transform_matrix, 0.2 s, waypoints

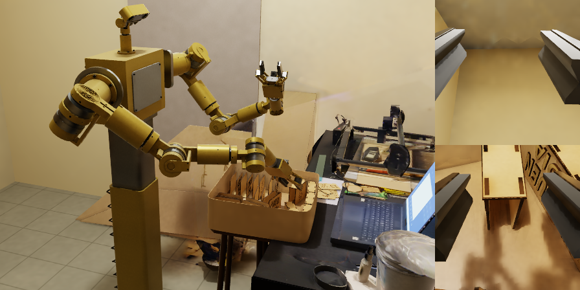R 613 71 96, 23 70 -67, 96 -27 5, 49. L 480 167 545, 8 -71 70, -100 -9 1, 55. Camera 936 -1677 903, -32 88 -34, 94 34 0
right matrix: 0.146 0.961 0.233 0.613 0.658 -0.271 0.703 0.071 0.739 0.051 -0.672 0.096; gripper: 0.049
left matrix: -0.057 -0.995 0.077 0.480 0.695 -0.095 -0.713 0.167 0.717 0.013 0.697 0.545; gripper: 0.055

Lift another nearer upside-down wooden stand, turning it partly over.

right matrix: 0.150 0.961 0.231 0.614 0.654 -0.272 0.706 0.078 0.742 0.045 -0.669 0.090; gripper: 0.051
left matrix: -0.057 -0.995 0.077 0.480 0.695 -0.095 -0.712 0.167 0.716 0.013 0.697 0.545; gripper: 0.056
